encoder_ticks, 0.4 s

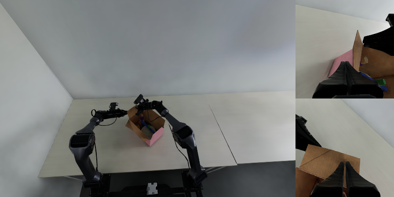R joints 31 127 -110 38 39 -51, 487 63 191, 39 63 -67, 85 -53 0, 2. L joints 0 111 -70 -78 49 68, 457 146 169, 44 -73 -52, -42 -68 60, 0. Camera -76 10 987, 64 -4 -77, -4 -100 2
2405,3491,796,2477,2490,1468,2,2047,3307,1251,1161,2605,2822,0

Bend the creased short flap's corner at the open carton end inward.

2403,3493,787,2473,2498,1473,0,2012,3238,1275,1197,2583,2750,0
